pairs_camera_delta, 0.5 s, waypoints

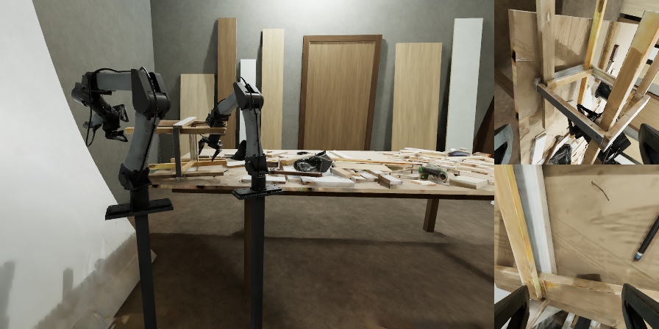R -215 -45 1298, -42 87 24, 90 44 -1, 74. L -501 -143 1010, 15 43 89, -17 -88 45, 98. Camera 333, 1 -98 -20

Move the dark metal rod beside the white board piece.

R: position x=+35 y=-1 z=+9 rotation rx=-0.2 ry=+14.3 rz=-11.8 grip=+1 | L: rotation rx=+0.1 ry=+0.0 rz=+0.0 grip=+1
